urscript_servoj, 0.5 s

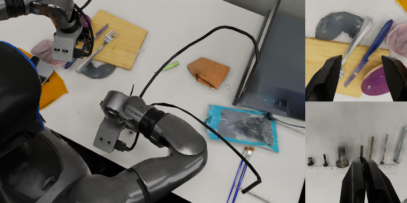R joints -77 -34 86 -15 -27 -13 73, 178 -18 35, -1 1 -100, -22 98 1, 3. L joints -101 75 -106 10 3 -38 -60, 269 204 93, -2 1 -100, -46 89 1, 49. Camera 68 -202 756, 28 21 -94, 60 -80 0
servoj([-1.3413, -0.5915, 1.5030, -0.2623, -0.4719, -0.2346, 1.2691]) # right
rq_move(247) # right
servoj([-1.7572, 1.3061, -1.8511, 0.1660, 0.0539, -0.6600, -1.0407]) # left
rq_move(101) # left

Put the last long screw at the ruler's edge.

servoj([-1.3269, -0.5788, 1.5222, -0.2336, -0.4934, -0.2314, 1.2559]) # right
rq_move(255) # right
servoj([-1.7575, 1.3064, -1.8504, 0.1687, 0.0534, -0.6600, -1.0407]) # left
